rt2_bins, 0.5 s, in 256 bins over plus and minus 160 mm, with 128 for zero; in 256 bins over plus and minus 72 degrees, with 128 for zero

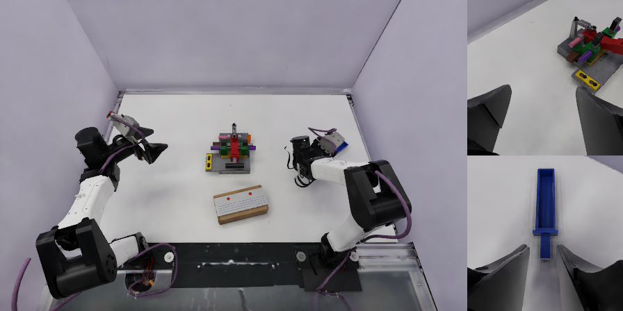R 361 -347 63, 54 -76 -37, -82 -57 -2, 31. L 342 260 208, 69 -71 -13, -72 -70 -1, 80. Camera -109 13 853, 51 -1 -86, -1 -100 1

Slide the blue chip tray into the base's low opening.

0 128 128 128 128 128 128 166 128 128 128 128 128 128 28
